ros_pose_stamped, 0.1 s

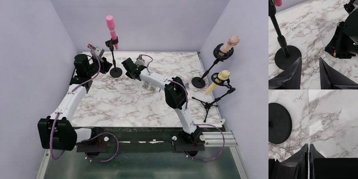R 460 66 93, 74 3 -67, -35 -83 -43, 2. L 401 191 274, 81 -56 -18, -56 -82 5, 24. Camera -119 46 840, 50 -1 -86, -1 -100 1
right_pose: {position: {x: 0.4602, y: 0.0656, z: 0.0930}, orientation: {x: -0.878, y: 0.257, z: -0.382, w: 0.131}}
right_gripper: {position: 0.0018}
left_pose: {position: {x: 0.4007, y: 0.1908, z: 0.2743}, orientation: {x: 0.739, y: -0.212, z: 0.604, w: 0.208}}
left_gripper: {position: 0.0239}

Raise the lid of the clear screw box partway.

right_pose: {position: {x: 0.4703, y: 0.0609, z: 0.1280}, orientation: {x: -0.851, y: 0.277, z: -0.414, w: 0.165}}
right_gripper: {position: 0.0000}
left_pose: {position: {x: 0.4202, y: 0.1894, z: 0.2463}, orientation: {x: 0.732, y: -0.249, z: 0.599, w: 0.210}}
left_gripper: {position: 0.0151}
